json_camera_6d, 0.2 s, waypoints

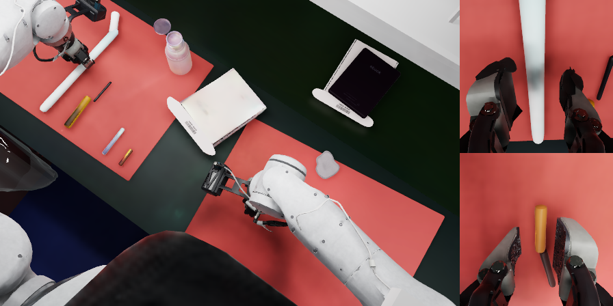R 53 104 1005, -16 17 97, 42 -88 23, 30. L -372 -238 1075, 5 18 98, 78 60 -15, 38. Camera 1029, 0 -24 -97
{"right": {"position": [0.053, 0.104, 1.005], "rotation": [-0.894, -0.444, -0.067, 0.419, -0.879, 0.227], "gripper": 0.030}, "left": {"position": [-0.372, -0.238, 1.075], "rotation": [0.620, -0.777, 0.108, 0.783, 0.604, -0.151], "gripper": 0.038}}

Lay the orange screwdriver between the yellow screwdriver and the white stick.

{"right": {"position": [0.059, 0.100, 0.982], "rotation": [-0.887, -0.457, -0.065, 0.433, -0.873, 0.225], "gripper": 0.032}, "left": {"position": [-0.342, -0.228, 1.033], "rotation": [0.687, -0.723, 0.075, 0.723, 0.671, -0.166], "gripper": 0.039}}
